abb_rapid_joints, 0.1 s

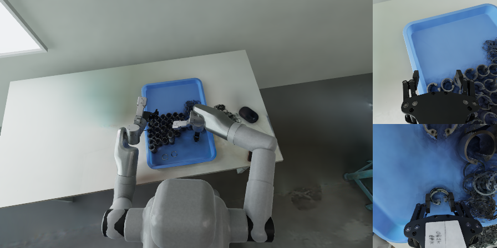R joints 85 13 -109 -71 38 57 49, 452 -43 22, 0 1 -100, 99 -11 0, 34. L joints -13 14 6 -104 -18 62 1, 563 225 118, 80 -12 -59, -14 -99 1, 70. Camera 24 -5 1199, 39 2 -92, 3 -100 -1
T_ROB_R: MoveAbsJ [84.9,13.4,-108.9,-71.0,38.2,57.2,48.6], vmax, fine, tool0;
T_ROB_R: g_MoveTo 33.8;
T_ROB_L: MoveAbsJ [-13.2,14.0,5.9,-104.4,-17.9,61.8,0.7], vmax, fine, tool0;
T_ROB_L: g_MoveTo 69.8;

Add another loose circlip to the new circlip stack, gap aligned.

T_ROB_R: MoveAbsJ [85.1,13.0,-109.1,-70.9,38.1,57.5,48.6], vmax, fine, tool0;
T_ROB_R: g_MoveTo 48.8;
